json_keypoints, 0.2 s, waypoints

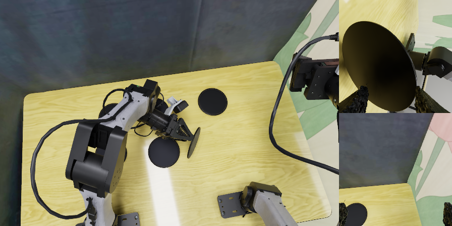R 260 -315 438, 84 -23 -48, -20 -97 12, 93. L 229 -65 96, -52 -75 -41, -24 -33 91, 47. Camera 67 22 824, 33 -6 -94, -18 -98 0
{"right": {"points": [158.3, -286.9, 496.2, 270.7, -259.8, 431.4, 248.6, -369.6, 445.2]}, "left": {"points": [291.8, 24.7, 145.0, 221.2, -76.3, 126.7, 237.1, -53.8, 65.2]}}

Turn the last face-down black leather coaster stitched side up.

{"right": {"points": [158.5, -287.0, 496.1, 271.0, -259.7, 431.3, 248.7, -370.0, 445.2]}, "left": {"points": [298.8, 27.6, 161.3, 226.7, -71.3, 138.6, 243.2, -47.3, 78.9]}}
